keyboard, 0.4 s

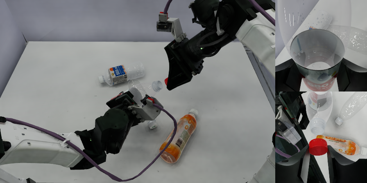R 92 433 383, -67 74 3, 43 35 83, 30. L -32 554 410, 33 14 93, 65 68 -33, 52. Camera 709, 0 78 63, 100 0 0

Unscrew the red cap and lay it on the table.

R> d2 f1 w1 e1 x30 L> d1 w1 x40
